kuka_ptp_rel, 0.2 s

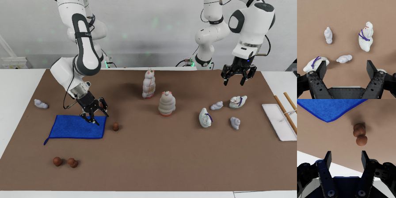R joints 15 4 -5 -130 63 153 86, 603 -259 111, 39 49 -78, -79 62 -1, 62. L joints 17 -27 -23 -132 -13 122 6, 492 395 261, 25 0 -97, -1 -100 0, 79. Camera 1036 -40 875, -59 2 -80, 1 100 2

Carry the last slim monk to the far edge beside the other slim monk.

R: PTP_REL {A1 -0.24, A2 1.07, A3 0.36, A4 -0.20, A5 2.96, A6 -0.94, A7 -4.68}
R: GRIP(61.8)
L: GRIP(78.6)
